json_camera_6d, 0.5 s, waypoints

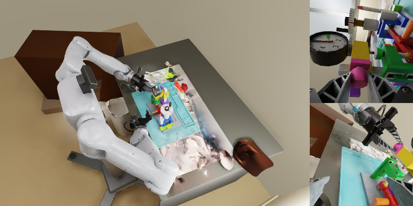R -87 63 1198, -3 -60 80, 86 -43 -29, 81. L -13 -87 1257, 83 50 -26, -13 62 77, 21. Camera 1118, 0 -57 -82
{"right": {"position": [-0.087, 0.063, 1.198], "rotation": [-0.516, -0.678, -0.523, 0.856, -0.431, -0.286], "gripper": 0.081}, "left": {"position": [-0.013, -0.087, 1.257], "rotation": [-0.549, 0.604, -0.578, -0.131, 0.621, 0.773], "gripper": 0.021}}

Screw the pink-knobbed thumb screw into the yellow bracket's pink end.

{"right": {"position": [-0.082, 0.058, 1.191], "rotation": [-0.515, -0.691, -0.507, 0.856, -0.438, -0.274], "gripper": 0.045}, "left": {"position": [-0.012, -0.087, 1.257], "rotation": [-0.554, 0.617, -0.558, -0.105, 0.613, 0.783], "gripper": 0.036}}
